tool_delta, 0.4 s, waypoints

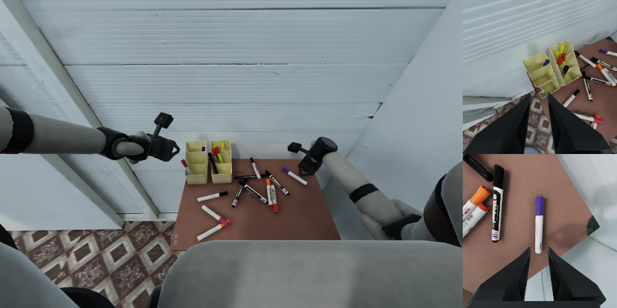R 310 600 474, -10 99 14, 69 -3 73, 31. L -209 441 455, 31 71 64, 90 0 -44, 29. Base. Camera 665, 0 72 70, 100 0 0

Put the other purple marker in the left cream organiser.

R496498551503500503501 L500500500500500500501 B500500500
